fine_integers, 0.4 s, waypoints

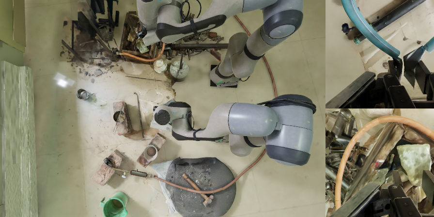R 519 -282 338, 8 -12 -99, 89 45 2, 30. L 406 99 163, -2 -22 -98, 99 -12 1, 28. Camera 408 217 1141, 1 -12 -99, -100 -7 0
51933,-28209,33843,15748,25650,-919,2983,40622,9873,16257,22325,19716,-2430,2817

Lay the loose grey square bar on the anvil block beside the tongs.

55368,-32212,35194,14122,27217,-663,3031,44517,-2606,9517,24043,16601,-3002,44
